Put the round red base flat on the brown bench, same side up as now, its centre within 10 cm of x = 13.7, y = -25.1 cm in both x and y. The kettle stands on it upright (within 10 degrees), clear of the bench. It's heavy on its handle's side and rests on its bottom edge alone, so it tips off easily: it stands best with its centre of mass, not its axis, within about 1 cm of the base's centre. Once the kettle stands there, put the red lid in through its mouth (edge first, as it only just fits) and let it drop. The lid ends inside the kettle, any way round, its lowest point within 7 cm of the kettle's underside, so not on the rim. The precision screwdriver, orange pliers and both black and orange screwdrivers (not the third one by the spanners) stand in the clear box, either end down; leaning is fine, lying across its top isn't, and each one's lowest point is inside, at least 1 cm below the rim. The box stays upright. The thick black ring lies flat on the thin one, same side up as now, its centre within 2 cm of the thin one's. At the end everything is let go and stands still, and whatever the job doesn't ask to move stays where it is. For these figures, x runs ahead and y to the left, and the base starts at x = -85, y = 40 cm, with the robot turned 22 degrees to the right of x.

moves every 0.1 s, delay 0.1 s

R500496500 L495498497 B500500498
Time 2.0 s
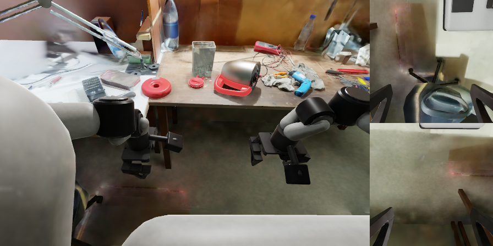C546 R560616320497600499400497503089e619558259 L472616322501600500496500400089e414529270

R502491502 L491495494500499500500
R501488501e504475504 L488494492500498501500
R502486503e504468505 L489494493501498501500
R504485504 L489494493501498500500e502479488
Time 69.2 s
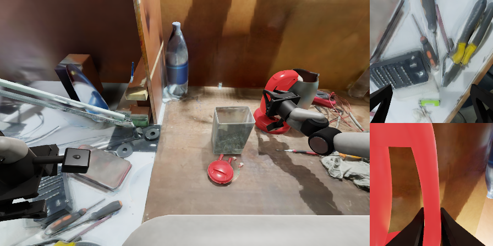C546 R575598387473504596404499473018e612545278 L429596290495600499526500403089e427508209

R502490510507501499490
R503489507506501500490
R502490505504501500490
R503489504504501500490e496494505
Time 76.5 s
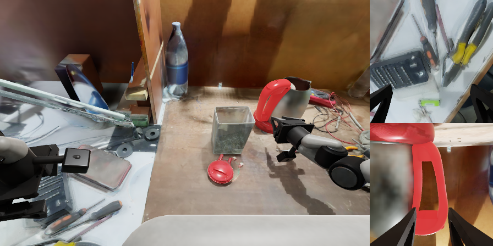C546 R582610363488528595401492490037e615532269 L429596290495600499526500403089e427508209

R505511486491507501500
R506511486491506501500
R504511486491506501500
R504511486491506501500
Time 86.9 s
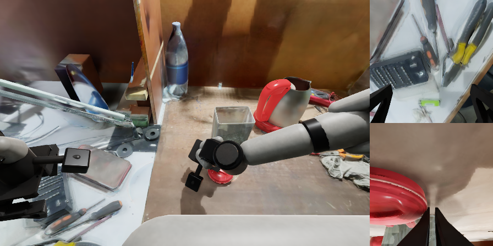C546 R524637338523589539414500551006e586545299 L429596290495600499526500403089e427508209

R507501490
R509500488
R509499490
R509499489
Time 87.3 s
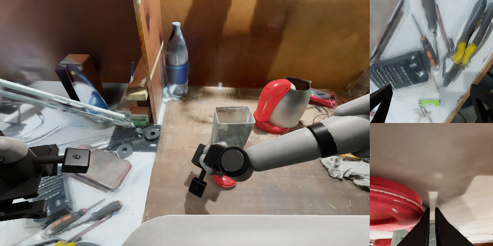C546 R527638334522589539414500550006e588544297 L429596290495600499526500403089e427508209

R510499490
R510499490
R507499494
R506499494
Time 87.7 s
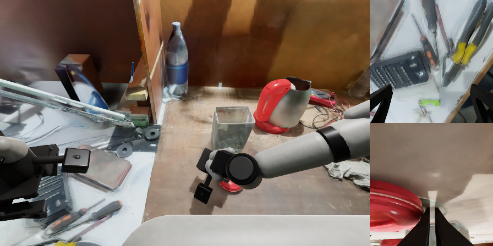C546 R530638330522589539414500550006e591543296 L429596290495600499526500403089e427508209

R507499492
R506499493
R502494494
R499489494
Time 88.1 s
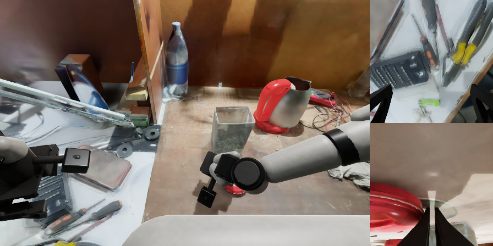C546 R533638327522589539414500550006e592542295 L429596290495600499526500403089e427508209

R497486494
R497485496
R497485496
R496484496
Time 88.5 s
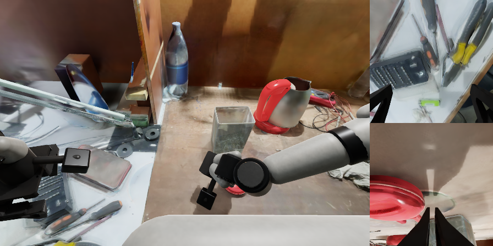C546 R531633325522590539413499550006e593539294 L429596290495600499526500403089e427508209

R497485496
R499491498
R501496500
R501498500
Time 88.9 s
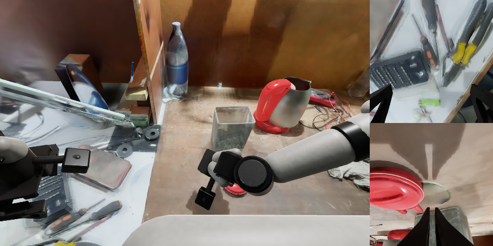C546 R530629323521589539413499550006e593537294 L429596290495600499526500403089e427508209

R501498500
R500498500
R500498500
R500498500
R500498500
R500498500
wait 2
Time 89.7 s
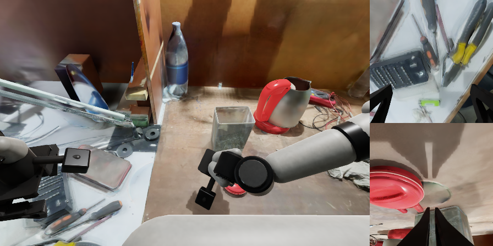C546 R530629323522589539413499550006e593537294 L429596290495600499526500403089e427508209

hold
R505496502498497500511
R509493504496494501511
R509493505497494502507
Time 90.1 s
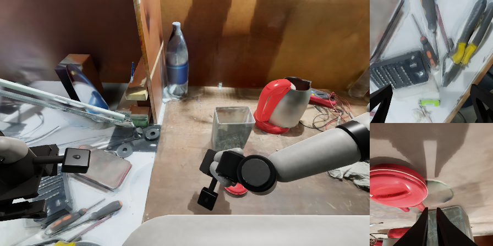C546 R532628323521590538412501547013e595535293 L429596290495600499526500403089e427508209

R508491507498495502522
R507491504496493502522
R508489506496493503513
R509489507496494503500
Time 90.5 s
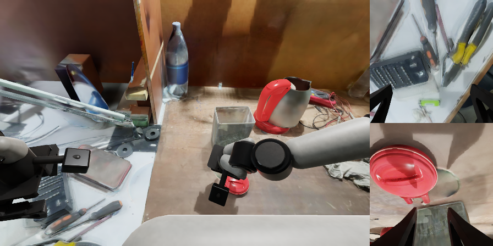C546 R536625325516592536408501539036e600529288 L429596290495600499526500403089e427508209

R509490505496493502500
R507493504498495502527
R506497503498497502527
R504499501498498502516
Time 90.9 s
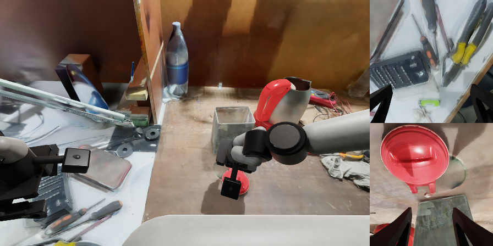C546 R539622326512594533405501532054e603523283 L429596290495600499526500403089e427508209

R504499502
R504499502499498501500
R503500501
R504500502499499501500
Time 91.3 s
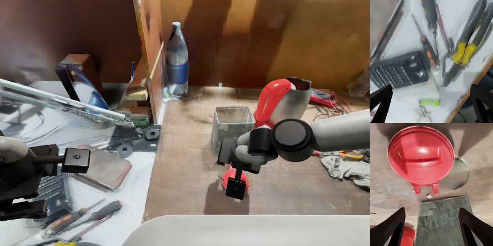C546 R541622326511594532404501529063e605522281 L429596290495600499526500403089e427508209

R505500503499499502500
R505500503499498502500
R505499503
R504499503499499501500
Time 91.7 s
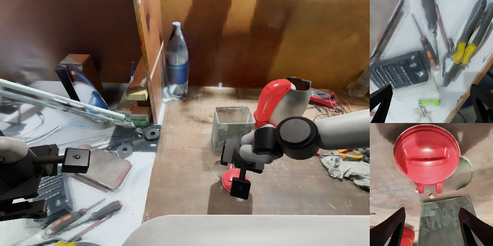C546 R543621326509595531404500527063e606521280 L429596290495600499526500403089e427508209

R504500502499498501500
R505500503
R505499503499499501500
R503500502
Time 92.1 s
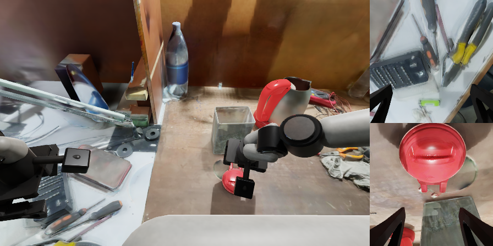C546 R544621326508595530403501525063e606520279 L429596290495600499526500403089e427508209

R500500503
R499500502
R499500502
R499500502
R499500502
R499500502
R499500502
R499500502
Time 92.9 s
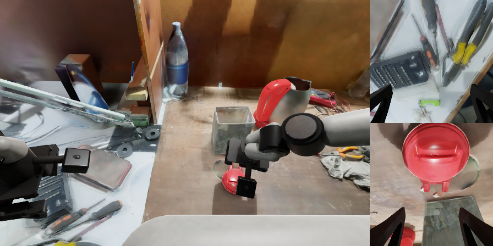C546 R545621326508595530403501524063e606520278 L429596290495600499526500403089e427508209

hold
hold
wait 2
R500505503
R500510506500499500500
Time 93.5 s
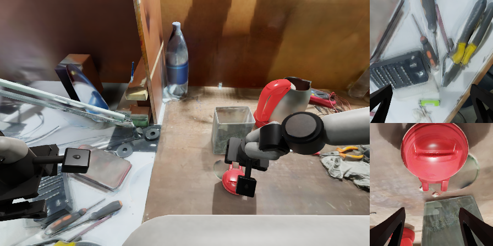C546 R545621327507595530403500524063e606520279 L429596290495600499526500403089e427508209

R501513508
R497516504499498501500
R497515505
R498515506500497500500
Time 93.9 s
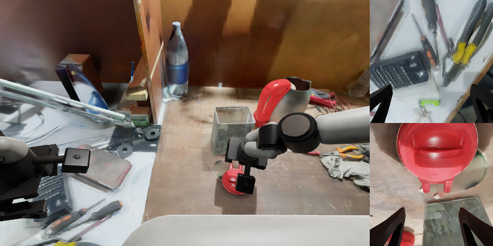C546 R546625330507595529403500525063e605522281 L429596290495600499526500403089e427508209

R498515506
R498516505
R497512503
R497513501
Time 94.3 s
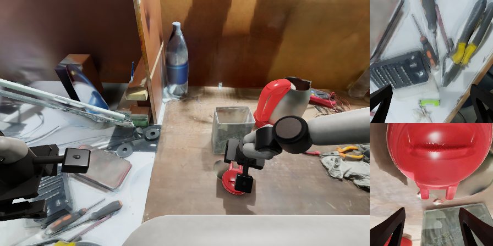C546 R547631333507595529403500523063e604526283 L429596290495600499526500403089e427508209

R497515501
R497517499
R497513498
R497509499
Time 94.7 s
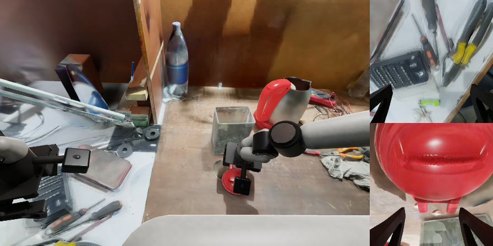C546 R546635333507595529403500522063e603529285 L429596290495600499526500403089e427508209

R501506499499505501500
R505505497498510501500
R509504495496516501493
R512503493496519501493
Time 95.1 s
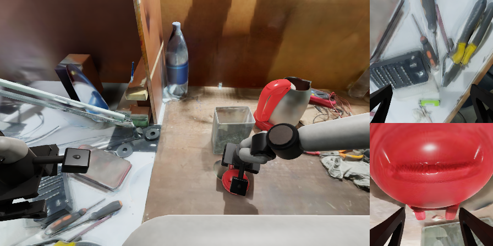C546 R547637333507596527405499530062e603531285 L429596290495600499526500403089e427508209

R511502491495519502492
R509502489494518502500
R509502490492517504500
R507502489491516506500
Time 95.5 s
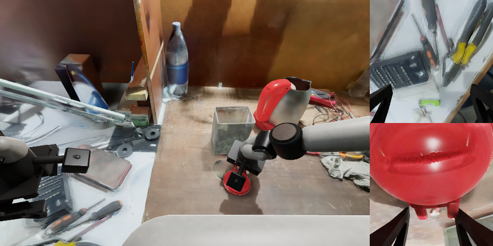C546 R551637332510598518416498554053e606532284 L429596290495600499526500403089e427508209

R505503491494510504500
R504503491494509504500
R503502491492511505500
R504501493494509504500
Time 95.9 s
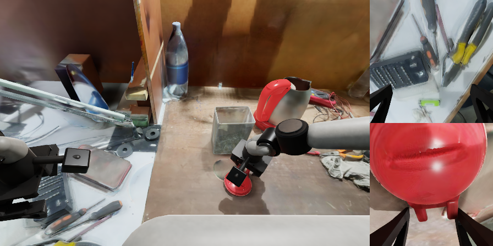C546 R553637330505600508426498567053e608533282 L429596290495600499526500403089e427508209

R504503492494508505500
R504504490492509507500
R503503492493508507500
R505503494494508507500
